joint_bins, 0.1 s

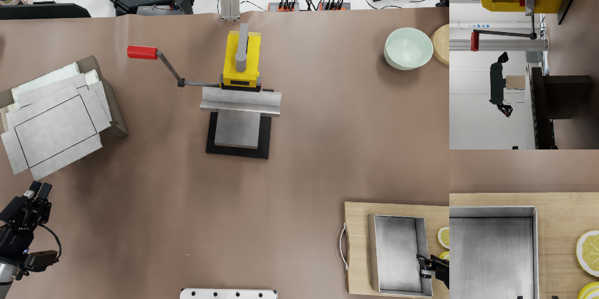R joints 6 -125 122 -44 82 89, 210 -511 54, 21 -2 -98, -6 -100 1, 32. L joints -2 -68 -119 -32 -340 -95, 388 455 163, 95 -33 -3, -3 1 -100, 35. Camera 318 -35 833, 23 5 -97, 0 -100 -5

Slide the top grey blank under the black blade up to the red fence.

128 126 131 127 128 128 92 123 123 130 138 133 121 104
